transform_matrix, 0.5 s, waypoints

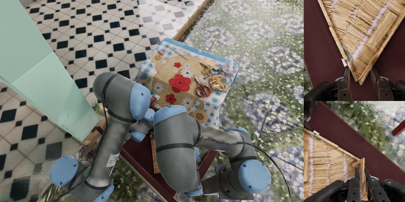R 227 -86 -190, 49 -11 -87, 2 -99 13, 9. L 320 44 -223, -3 -3 -100, -64 77 -1, 38. Camera -101 5 945, 52 3 -86, 3 -100 -2
right matrix: 0.873 0.023 0.487 0.227 0.085 -0.991 -0.106 -0.086 0.480 0.134 -0.867 -0.190; gripper: 0.009
left matrix: -0.768 -0.640 -0.026 0.320 -0.640 0.768 -0.028 0.044 0.038 -0.005 -0.999 -0.223; gripper: 0.038

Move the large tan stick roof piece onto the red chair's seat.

right matrix: 0.874 0.023 0.485 0.227 0.084 -0.991 -0.105 -0.086 0.478 0.132 -0.868 -0.190; gripper: 0.030
left matrix: -0.768 -0.640 -0.032 0.320 -0.640 0.768 -0.023 0.042 0.039 0.003 -0.999 -0.223; gripper: 0.066
